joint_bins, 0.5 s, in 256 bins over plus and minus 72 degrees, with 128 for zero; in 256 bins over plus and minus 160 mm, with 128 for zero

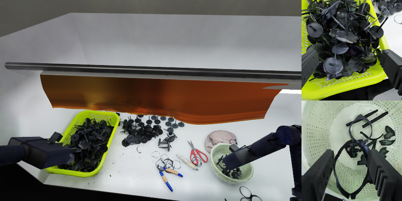R joints -43 83 97 -117 12 118 -20, 579 -345 102, 21 7 -97, 33 -94 0, 31. L joints 26 88 -68 -118 -11 106 -9, 589 317 212, 58 -21 -79, -35 -94 -1, 60. Base. Camera 292 -1 698, 76 0 -65, -1 -100 0

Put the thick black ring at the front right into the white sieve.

116 126 133 134 134 103 123 91 128 128 128 128 128 128 128 186 128 128 128
